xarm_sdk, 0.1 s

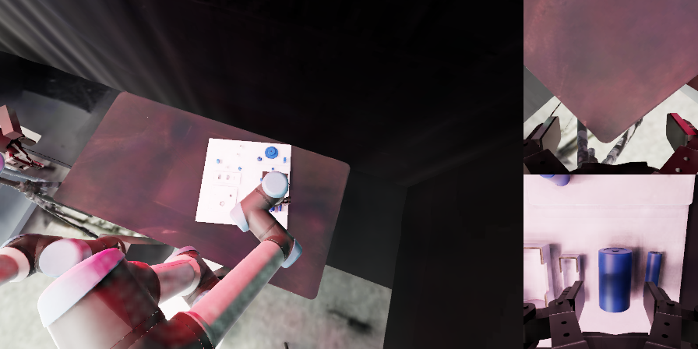R 391 -323 68, 0 0 -100, 20 -98 0, 48. L 271 440 298, 0 0 -100, -67 -75 0, 85. Camera 216 -334 976, 29 9 -95, 30 -96 0
right.set_servo_cartesian([390.5, -323.4, 67.5, -179.9, 0.1, 11.7])
right.set_gripper_position(482)
left.set_servo_cartesian([270.9, 440.0, 297.9, -179.8, 0.1, -41.8])
left.set_gripper_position(849)

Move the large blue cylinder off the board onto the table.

right.set_servo_cartesian([389.9, -323.4, 57.3, -179.9, 0.2, 11.8])
right.set_gripper_position(480)
left.set_servo_cartesian([271.1, 440.3, 298.1, -179.8, 0.1, -41.8])
